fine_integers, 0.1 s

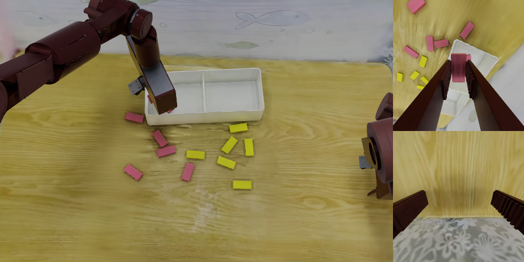R 374 -411 80, 0 1 -100, 100 -1 0, 92. L 529 96 139, 1 -1 -100, 89 45 0, 19. Camera 67 -14 1143, 35 1 -94, 3 -100 0
37440,-41077,8015,-22289,-22009,-88,9200,52850,9595,13938,16383,26682,-16,1884

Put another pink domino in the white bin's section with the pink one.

37531,-41275,8109,-22298,-22018,-108,9200,52730,9762,13852,16463,26712,-5,1221
